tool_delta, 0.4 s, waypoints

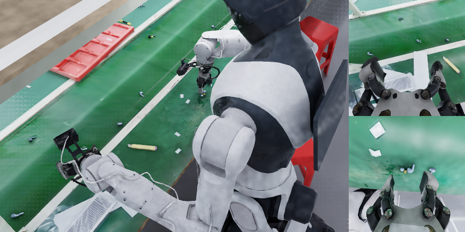R 136 1059 1131, 0 100 0, 40 0 92, 69. L -332 909 623, -56 57 60, 74 1 68, 120. Camera 1102, 0 74 67, 100 0 0

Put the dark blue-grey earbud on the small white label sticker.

R496499524501500500499
